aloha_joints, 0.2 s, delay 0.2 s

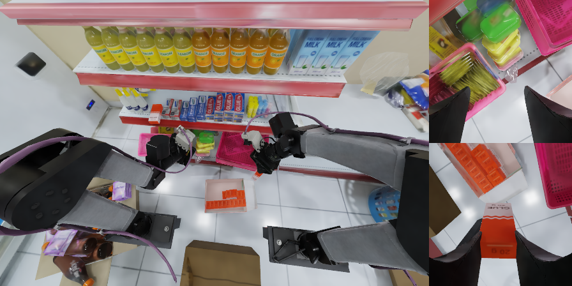R joints 17 99 50 -32 -24 -40, 248 -144 412, 1 42 -91, 86 -47 -21, 35. L joints -13 99 14 52 9 20, 315 182 395, 76 -34 -55, -52 -83 -21, 63. Camera 58 4 976, 45 8 -89, 10 -99 -4
[-0.233, 1.733, 0.244, 0.902, 0.152, 0.352, 0.73, 0.301, 1.733, 0.871, -0.566, -0.412, -0.700, 0.41]

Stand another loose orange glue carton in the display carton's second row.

[-0.101, 1.632, 0.191, 0.955, 0.193, 0.288, 0.73, 0.474, 1.939, 0.888, -0.415, -0.401, -0.693, 0.33]
